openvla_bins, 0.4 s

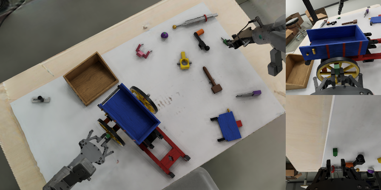R 310 -191 1104, -33 -7 94, -74 64 -21, 23. L -113 130 946, 60 -62 50, 69 72 7, 10. Camera 1038, 0 -31 -95

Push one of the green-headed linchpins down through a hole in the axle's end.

128 128 128 128 128 128 88 129 128 129 128 131 126 0
